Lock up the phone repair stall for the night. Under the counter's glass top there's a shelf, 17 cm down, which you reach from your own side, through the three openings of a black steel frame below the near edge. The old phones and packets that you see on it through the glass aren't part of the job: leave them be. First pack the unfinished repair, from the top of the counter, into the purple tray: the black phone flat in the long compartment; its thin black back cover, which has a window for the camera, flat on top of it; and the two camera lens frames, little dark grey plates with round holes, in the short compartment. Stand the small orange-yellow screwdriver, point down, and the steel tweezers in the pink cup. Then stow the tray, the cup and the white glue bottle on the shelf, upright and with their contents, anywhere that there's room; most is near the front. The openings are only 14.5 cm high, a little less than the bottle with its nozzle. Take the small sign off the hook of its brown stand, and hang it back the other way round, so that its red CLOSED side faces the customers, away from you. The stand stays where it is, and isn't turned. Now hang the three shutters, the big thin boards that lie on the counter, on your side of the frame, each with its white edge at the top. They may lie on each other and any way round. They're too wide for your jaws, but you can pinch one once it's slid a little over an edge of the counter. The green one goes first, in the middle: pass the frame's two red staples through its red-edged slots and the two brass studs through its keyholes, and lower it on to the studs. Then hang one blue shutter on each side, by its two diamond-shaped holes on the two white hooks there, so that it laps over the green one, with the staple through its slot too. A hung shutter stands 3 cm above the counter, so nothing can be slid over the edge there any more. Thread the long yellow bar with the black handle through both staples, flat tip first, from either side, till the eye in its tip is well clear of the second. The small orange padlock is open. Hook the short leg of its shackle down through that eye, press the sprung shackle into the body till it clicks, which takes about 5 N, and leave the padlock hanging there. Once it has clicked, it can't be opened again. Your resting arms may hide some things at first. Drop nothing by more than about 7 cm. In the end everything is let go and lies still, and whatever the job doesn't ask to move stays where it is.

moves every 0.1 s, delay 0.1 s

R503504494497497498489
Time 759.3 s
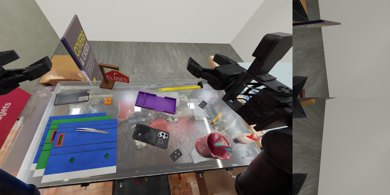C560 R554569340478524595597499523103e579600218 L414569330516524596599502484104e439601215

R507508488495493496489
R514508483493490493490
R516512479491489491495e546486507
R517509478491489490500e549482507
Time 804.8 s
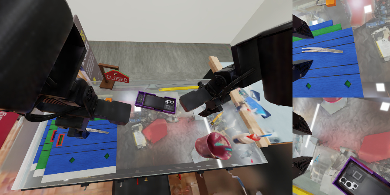C560 R567611303517598512460496592045e610492267 L452606279479598502491500400045e415487262

R535496493501492495500
R522496496501495497500
R522496496502495497500
R525496496502493497500
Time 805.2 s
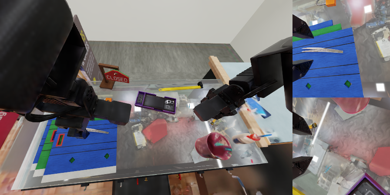C560 R578610300521597515451497587045e614488260 L452606279479598502491500400045e415487262

R528497494501495497500
R523496497502496497500
R513496499502497498500
R510497500501497499500
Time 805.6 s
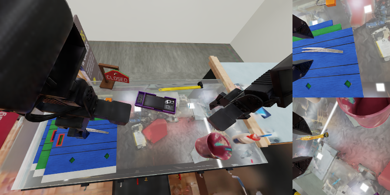C560 R588610298524595518444499583045e615483253 L452606279479598502491500400045e415487262

R509497501501497499500
R510497501501498498500
R507497502502497499500
R506498501502497499500
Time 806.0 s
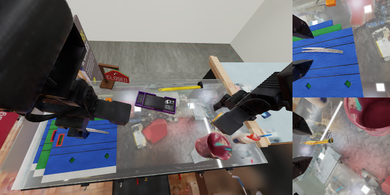C560 R592609297526595519441500581045e615481251 L452606279479598502491500400045e415487262

R506498500
R506497501501498499500
R506497502
R503498503
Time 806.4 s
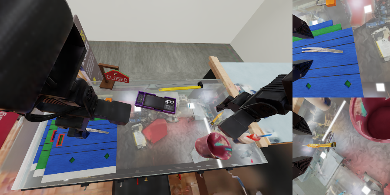C560 R595609296527594520439500579045e614479250 L452606279479598502491500400045e415487262

R500498503
R498498504
R498498504
R498498504
R498498504
R498498504
R498498503
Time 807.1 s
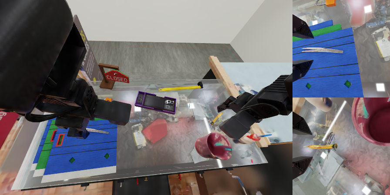C560 R596609296527594520439500579045e614479249 L452606279479598502491500400045e415487262

R498498503
R499499502
hold
hold
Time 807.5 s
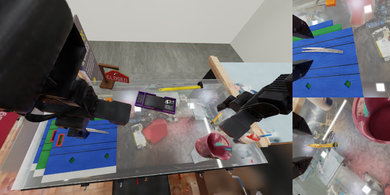C560 R595609296527594521439500579045e614479250 L452606279479598502491500400045e415487262

hold
R499510500500500500490
R499521499500500500490
R499517497499500500489
R499515496499500500494
R499515500
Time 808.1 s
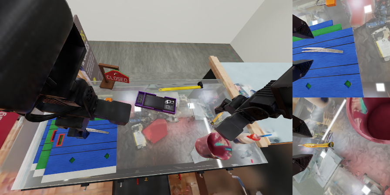C560 R595614296527594521439500579034e614483254 L452606279479598502491500400045e415487262

R499517497
R499514498
R500508498
R500507499
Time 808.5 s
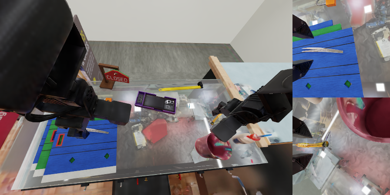C560 R595619296527594521439500579033e615487258 L452606279479598502491500400045e415487262

R500507500
R500508500
R500508500
R500508500
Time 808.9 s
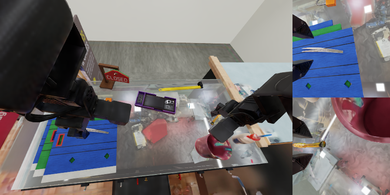C560 R595622296527594521439500579033e615489260 L452606279479598502491500400045e415487262

R500506499
R500503500500501500490
R500501500500501500490
R500501500500500500481
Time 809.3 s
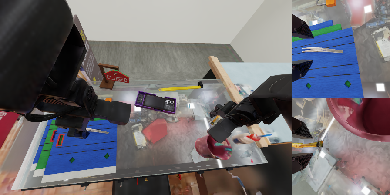C560 R595624296527594521439500579028e615491261 L452606279479598502491500400045e415487262

R500501499500500500483
R500500499500500500485
R501500499500500500489
R501500499500500500490
